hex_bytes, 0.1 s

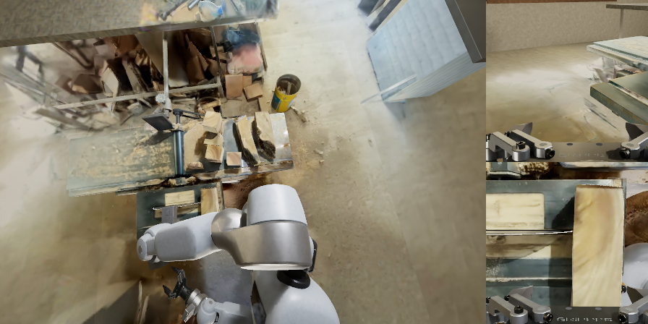R -246 712 -169, -1 100 -2, 99 2 13, 101. L -432 870 -519, -88 29 38, 39 0 92, 102. Camera 968, 0 99 16, 100 0 0

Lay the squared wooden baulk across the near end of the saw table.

8078027FF800800800001800800800800800800000
